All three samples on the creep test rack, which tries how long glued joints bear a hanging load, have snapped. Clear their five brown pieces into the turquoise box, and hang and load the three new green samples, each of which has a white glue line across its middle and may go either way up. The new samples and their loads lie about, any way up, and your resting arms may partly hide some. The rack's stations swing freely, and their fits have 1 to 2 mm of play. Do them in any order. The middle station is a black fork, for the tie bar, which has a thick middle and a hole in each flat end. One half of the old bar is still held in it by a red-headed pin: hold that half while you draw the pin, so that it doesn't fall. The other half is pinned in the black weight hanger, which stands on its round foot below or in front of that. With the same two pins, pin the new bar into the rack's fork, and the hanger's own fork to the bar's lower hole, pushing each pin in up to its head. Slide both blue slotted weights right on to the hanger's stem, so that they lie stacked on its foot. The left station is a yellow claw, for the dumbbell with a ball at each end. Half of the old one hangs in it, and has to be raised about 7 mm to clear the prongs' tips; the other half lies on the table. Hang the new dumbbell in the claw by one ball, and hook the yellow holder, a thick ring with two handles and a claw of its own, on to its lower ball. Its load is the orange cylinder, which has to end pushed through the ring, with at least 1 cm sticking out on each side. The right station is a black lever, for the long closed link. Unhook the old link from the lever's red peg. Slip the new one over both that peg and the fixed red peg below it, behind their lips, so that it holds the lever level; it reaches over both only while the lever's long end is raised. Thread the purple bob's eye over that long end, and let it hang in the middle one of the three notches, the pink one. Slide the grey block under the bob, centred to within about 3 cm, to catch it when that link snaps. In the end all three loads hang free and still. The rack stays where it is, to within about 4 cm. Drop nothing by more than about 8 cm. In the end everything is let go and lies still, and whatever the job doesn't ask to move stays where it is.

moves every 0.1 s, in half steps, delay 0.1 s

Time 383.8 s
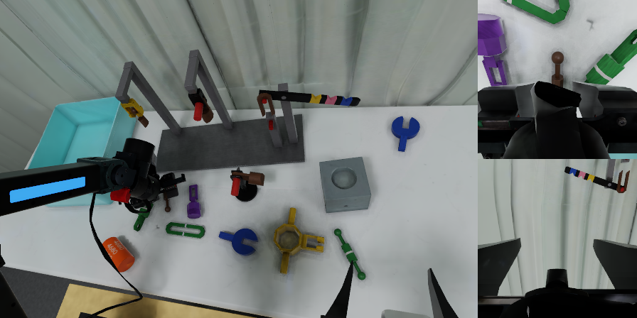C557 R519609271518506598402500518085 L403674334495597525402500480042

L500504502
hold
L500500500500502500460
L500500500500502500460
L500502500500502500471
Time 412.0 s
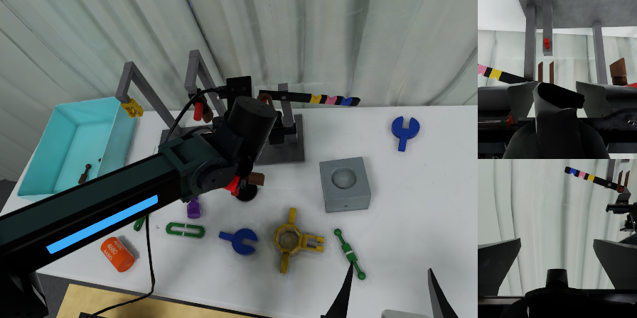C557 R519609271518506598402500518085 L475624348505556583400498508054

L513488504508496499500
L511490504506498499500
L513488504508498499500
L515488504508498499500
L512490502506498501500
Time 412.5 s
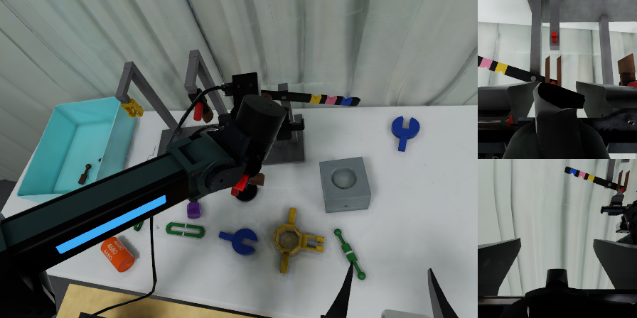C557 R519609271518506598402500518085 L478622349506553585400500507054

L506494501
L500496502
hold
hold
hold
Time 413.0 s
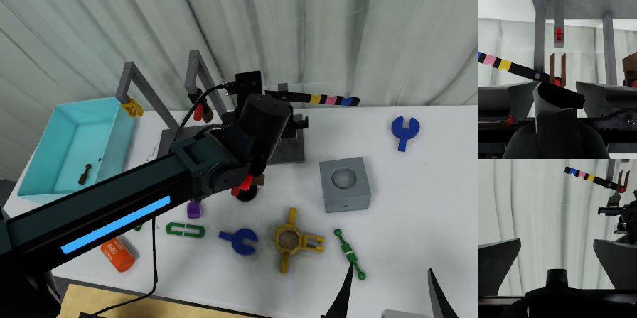C557 R519609271518506598402500518085 L480621349506551586400500507054

hold
hold
hold
hold
hold
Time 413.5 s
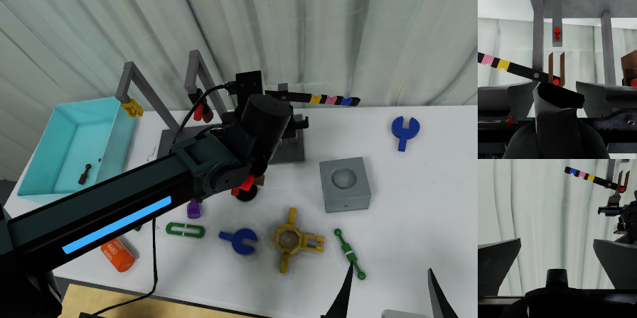C557 R519609271518506598402500518085 L480621349505551586400499506054

L501502504
L502506510502500500500
L502514524
L501516534504498497500
L498512529
L500508524
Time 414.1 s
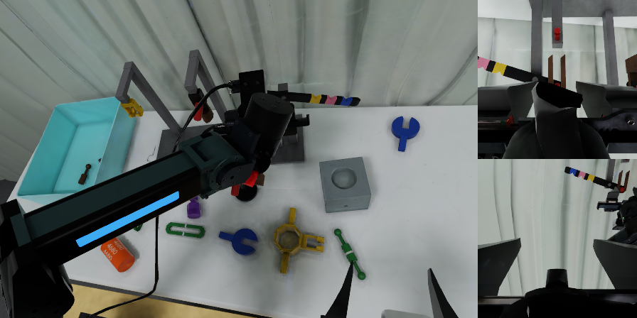C557 R519609271518506598402500518085 L480624354504550587400498505054

L504506524
L502510524502500498500
L501510520
L502504512
L502502512
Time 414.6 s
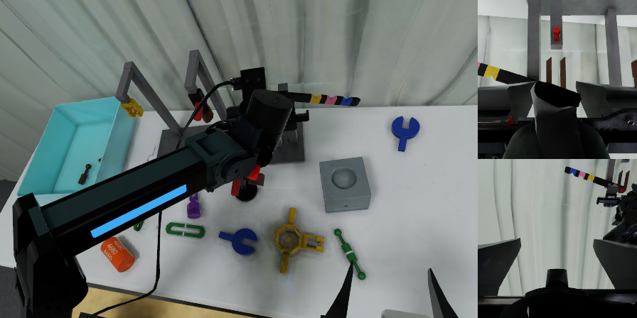C557 R519609271518506598402500518085 L480626357503549587400498505054

L502504516
L503508518
L500508514
L500504512
L498502512
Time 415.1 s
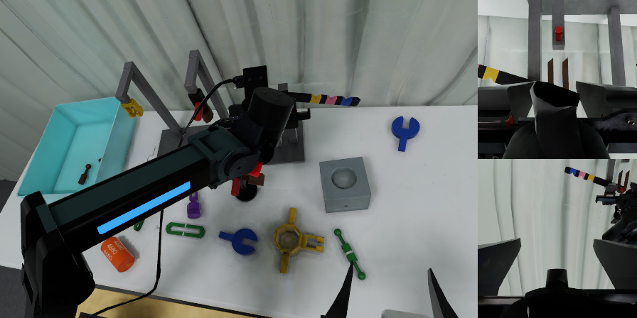C557 R519609271518506598402500518085 L481627359504549587400498506054

L496500513
L496500511503500495460
L494500511503498495460
L490498512502496498460
L494494511502498498470
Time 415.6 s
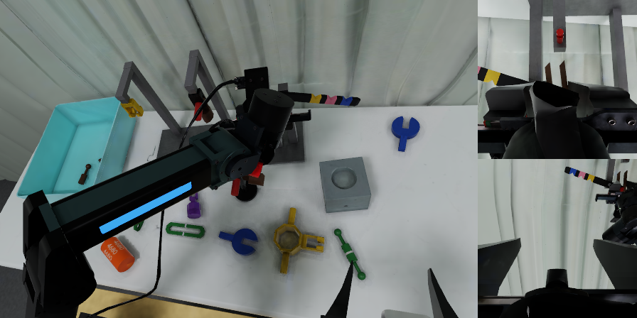C557 R519609271518506598402500518085 L481628359505549587400498506030

L497494507502498498471
L499494506503498495471
L499494504
L499494504
L499494504
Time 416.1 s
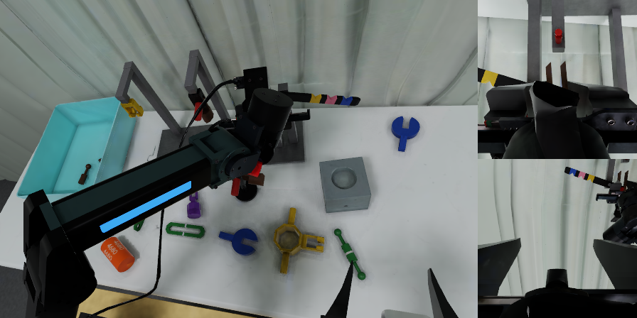C557 R519609271518506598402500518085 L481628360504549587400498506029

L499494504
L501492504
L501494504
L499494504
L499492504
L501492504
L500490502
L500484502
L500476500500500500490
L500468498
L498454498
L500442498
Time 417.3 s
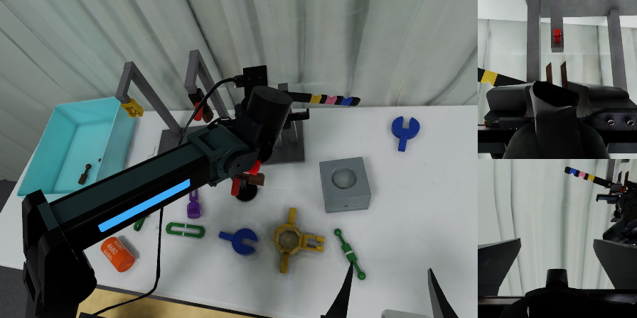C557 R519609271518506598402500518085 L480628359504551586400497507029

L500432500506498497490
L500422502507496495490
L498426500508496497490
L497446494
L493456483
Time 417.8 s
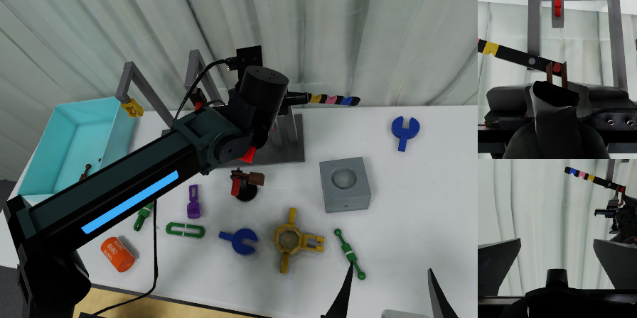C557 R519609271518506598402500518085 L481616360505550587400498506029

L490458471500498498490
L471476458497494492490
L457502446492492489490
L444516452491488483490
L440516463491486479490
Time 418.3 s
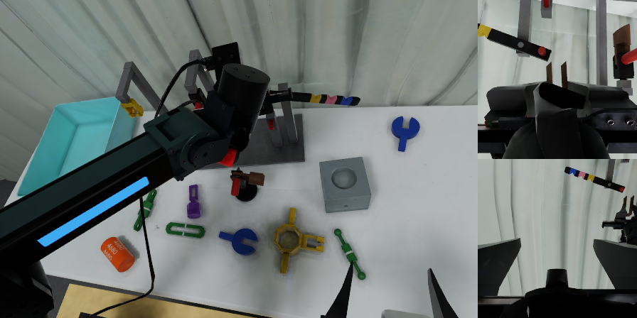C557 R519609271518506598402500518085 L473610354502549587400505500029

L439516471493486479490
L439520471491488479490
L441522469490488477490
L439520471490488477490
L439520471490488477490
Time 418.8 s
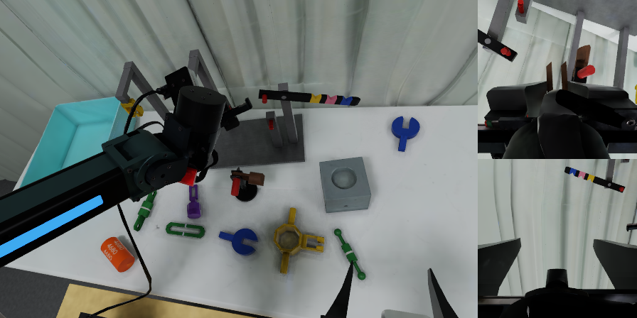C557 R519609271518506598402500518085 L456613349498553585403521485029

L437522471490488477490
L439522471490488477490
L439522469490488477490
L439524469490488475490
L437524471490486477490
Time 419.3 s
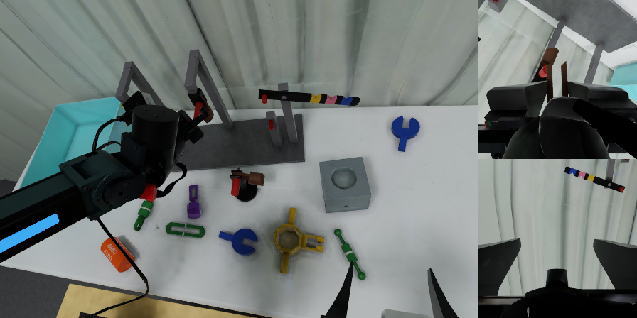C557 R519609271518506598402500518085 L438617345497556582412538471029

L437524471490486477490
L439524469488488477490
L439522471488488477490
L439524471490488477490
L439526471490488477490
